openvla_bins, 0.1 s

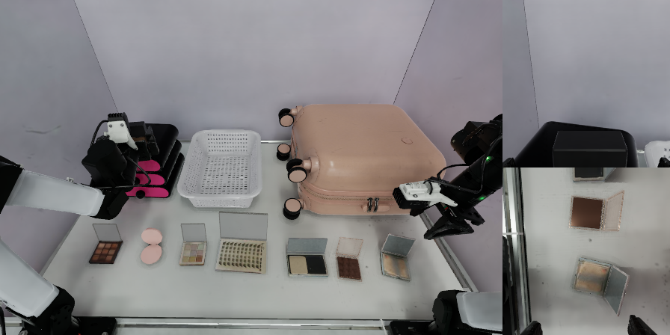R 374 121 558, -33 70 63, 1 -67 75, 56. L -333 -101 719, -15 -75 65, 99 -10 11, 88. Camera 682, 0 -75 -67

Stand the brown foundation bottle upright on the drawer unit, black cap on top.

128 128 128 128 128 128 155 128 128 128 128 128 128 244
